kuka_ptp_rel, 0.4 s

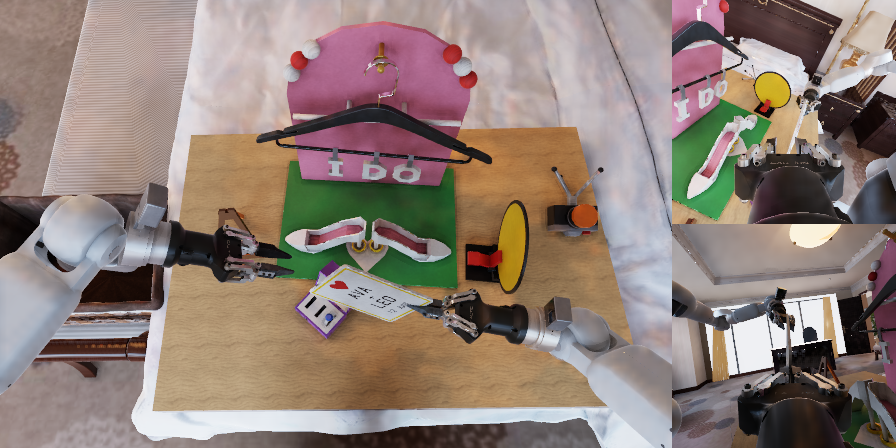R joints -3 29 -65 90 84 31 -61, 388 -56 275, 2 99 12, 99 0 -17, 4. L joints 18 -9 12 -108 -69 36 56, 407 160 354, 13 -85 -51, -89 -32 31, 31. Camera 167 26 1077, 40 8 -91, 14 -99 -2

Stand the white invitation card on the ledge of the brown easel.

R: PTP_REL {A1 -2.13, A2 -0.07, A3 2.96, A4 0.00, A5 -1.11, A6 -1.13, A7 -0.15}
R: GRIP(0.0)
L: PTP_REL {A1 -3.87, A2 -6.17, A3 1.61, A4 5.25, A5 10.28, A6 -5.15, A7 12.24}
L: GRIP(30.6)
